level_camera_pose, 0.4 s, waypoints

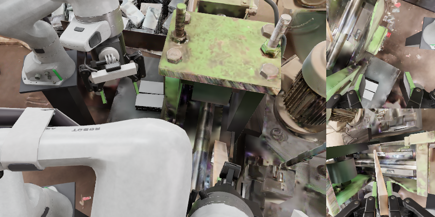R 114 534 123, 22 85 47, -27 52 -81, 17. L -104 566 354, 11 94 -33, -95 0 -31, 74. Camera 974, 0 87 49, 100 0 0
R528633281522585547473552419017 L474641338511594467405500469074

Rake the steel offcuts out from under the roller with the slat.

R521638273528579555475561425000 L474641338511594468405500468075
